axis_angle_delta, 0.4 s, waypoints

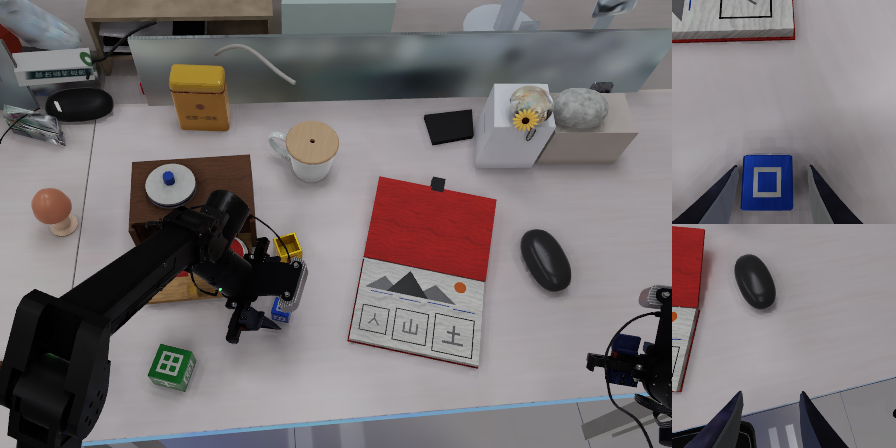R 233 -430 170, 63 -14 -77, -21 -98 0, 39. L 362 25 13, -19 -59 -79, -96 29 2, 50. Camera 30 15 865, 49 -9 -86, -7 -100 7

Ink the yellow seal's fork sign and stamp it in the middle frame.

right position: 0.0 0.0 0.0; rotation: -0.86 0.52 0.04 0.1; gripper: 4.0
left position: -0.1 -0.3 0.8; rotation: -0.94 -0.03 -0.33 1.9
